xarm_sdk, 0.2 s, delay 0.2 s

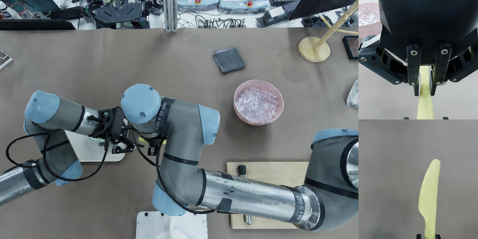R 358 37 168, 0 0 -100, -99 10 0, 19. L 364 92 165, -9 -66 -74, -99 13 0, 45. Camera 198 -31 823, 34 -1 -94, -2 -100 0
right.set_servo_cartesian([357.5, 37.2, 167.7, -179.9, -0.2, -95.8])
right.set_gripper_position(182)
left.set_servo_cartesian([364.2, 92.5, 165.4, -179.9, -42.1, -97.5])
left.set_gripper_position(438)

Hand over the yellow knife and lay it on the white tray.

right.set_servo_cartesian([357.5, 37.3, 167.7, -179.9, -0.2, -95.8])
right.set_gripper_position(3)
left.set_servo_cartesian([364.2, 90.4, 165.4, -179.8, -42.1, -97.6])
left.set_gripper_position(48)
